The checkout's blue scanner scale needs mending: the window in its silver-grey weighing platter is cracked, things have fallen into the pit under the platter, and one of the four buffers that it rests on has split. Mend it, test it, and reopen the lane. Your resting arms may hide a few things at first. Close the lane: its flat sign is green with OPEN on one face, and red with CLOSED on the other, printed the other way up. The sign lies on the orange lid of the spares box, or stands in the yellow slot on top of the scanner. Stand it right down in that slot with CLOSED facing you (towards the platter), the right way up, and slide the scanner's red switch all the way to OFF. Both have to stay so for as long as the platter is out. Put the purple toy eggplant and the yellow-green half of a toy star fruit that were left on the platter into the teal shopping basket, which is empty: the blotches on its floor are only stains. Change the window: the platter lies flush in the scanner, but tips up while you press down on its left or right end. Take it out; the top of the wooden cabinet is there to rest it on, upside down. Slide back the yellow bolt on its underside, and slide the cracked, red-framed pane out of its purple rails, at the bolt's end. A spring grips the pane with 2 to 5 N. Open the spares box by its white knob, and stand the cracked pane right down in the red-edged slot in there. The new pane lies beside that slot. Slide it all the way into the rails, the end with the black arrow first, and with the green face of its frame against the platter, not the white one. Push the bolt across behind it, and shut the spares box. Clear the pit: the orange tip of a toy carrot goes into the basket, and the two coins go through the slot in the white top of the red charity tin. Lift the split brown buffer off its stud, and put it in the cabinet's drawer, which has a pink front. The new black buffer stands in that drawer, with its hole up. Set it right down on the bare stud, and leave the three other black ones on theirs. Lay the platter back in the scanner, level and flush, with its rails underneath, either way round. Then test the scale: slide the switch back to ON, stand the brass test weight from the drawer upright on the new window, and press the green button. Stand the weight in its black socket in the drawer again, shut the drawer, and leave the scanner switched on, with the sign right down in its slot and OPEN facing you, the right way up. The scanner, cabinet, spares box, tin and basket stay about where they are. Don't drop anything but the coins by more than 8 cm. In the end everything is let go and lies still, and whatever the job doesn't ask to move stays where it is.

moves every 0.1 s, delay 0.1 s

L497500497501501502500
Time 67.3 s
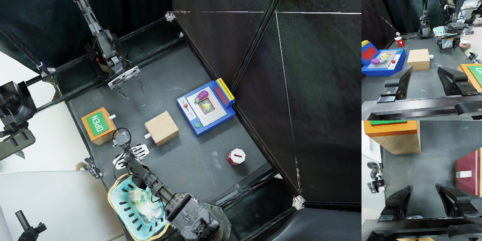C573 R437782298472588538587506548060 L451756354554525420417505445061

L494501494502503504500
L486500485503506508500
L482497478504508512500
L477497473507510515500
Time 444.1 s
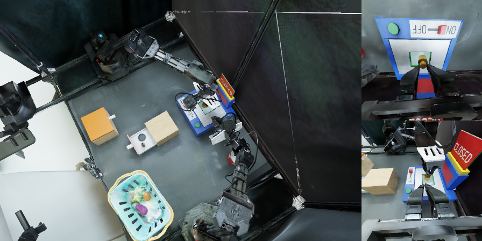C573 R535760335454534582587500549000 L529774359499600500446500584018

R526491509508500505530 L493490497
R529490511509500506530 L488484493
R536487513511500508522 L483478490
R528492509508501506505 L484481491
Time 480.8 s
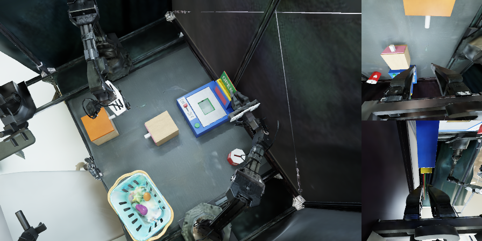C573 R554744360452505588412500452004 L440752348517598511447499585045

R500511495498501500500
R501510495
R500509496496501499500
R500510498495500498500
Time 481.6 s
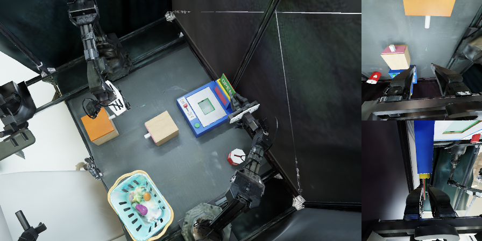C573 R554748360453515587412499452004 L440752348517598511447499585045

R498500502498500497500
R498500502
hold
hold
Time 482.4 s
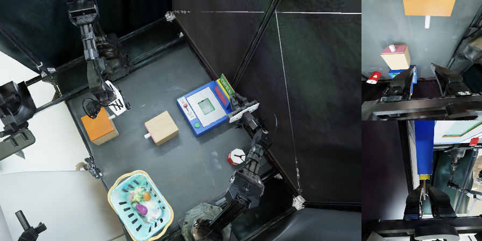C573 R554748360453517587412500452004 L440752348517598511447499585045

hold
R499500500500500500527
R499499500500500500527
R500499500500500501519
hold
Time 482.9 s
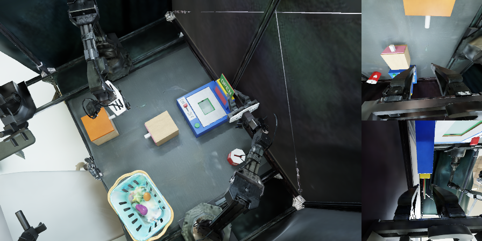C573 R554748360453517587412500453029 L440752348517598511447499585045

hold
R500502499
R500502499
R501502497
R502501495
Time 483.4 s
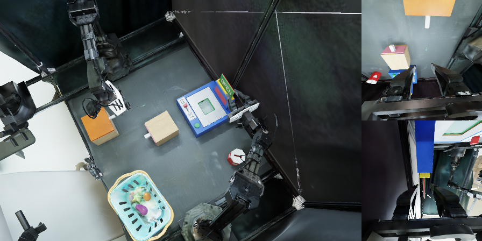C573 R554747360453517587412500452030 L440752348517598511447499585045

R508500487
R513498478
R519496468
R521494464
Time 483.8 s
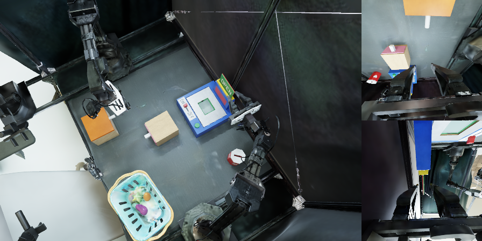C573 R556746355452516586412500452030 L440752348517598511447499585045

R517496471
R512495474
R508496476
R508494477
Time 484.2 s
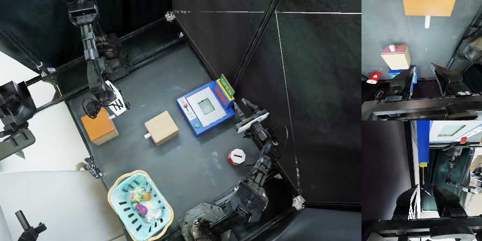C573 R561742346453516587412500452030 L440752348517598511447499585045

R508496479
R507499483
R504501487
R503502489
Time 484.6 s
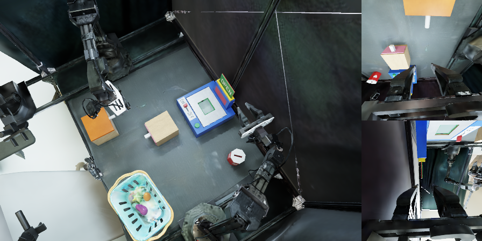C573 R563739341453516587412501452030 L440752348517598511447499585045

R503501490
R504501489
R505502489
R504502489
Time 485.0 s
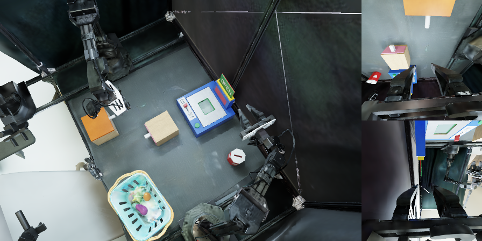C573 R564738338453516587412501452030 L440752348517598511447499585045

R503503493
R502505495
R501506497
R501506497
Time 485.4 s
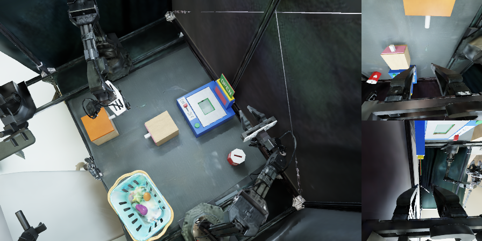C573 R564738337453516587412500452030 L440752348517598511447499585045

R502506497
R502506497
R502504497
R501503498
R500502499
hold
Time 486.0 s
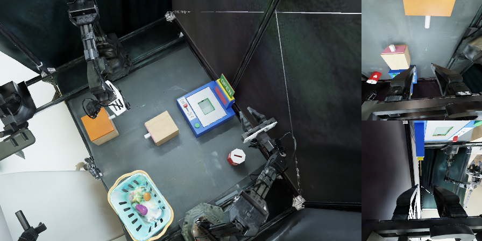C573 R564739336453517587412499452030 L440752348517598511447499585045

hold
hold
hold
hold
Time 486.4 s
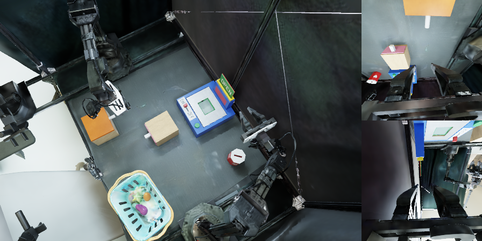C573 R564739336453517587412499452030 L440752348517598511447499585045

hold
hold
hold
hold
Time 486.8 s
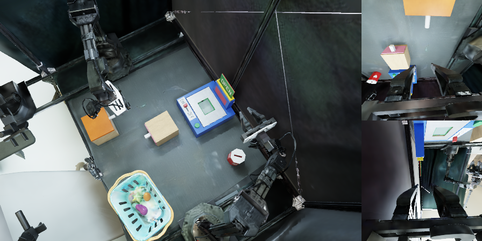C573 R564739336453517587412499452030 L440752348517598511447499585045

hold
hold
hold
hold
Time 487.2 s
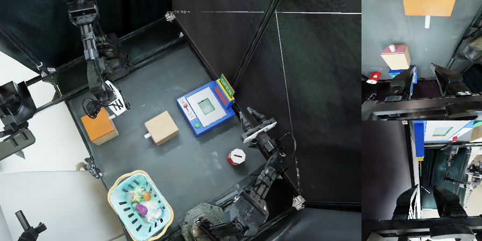C573 R564739336453517587412499452030 L440752348517598511447499585045

done
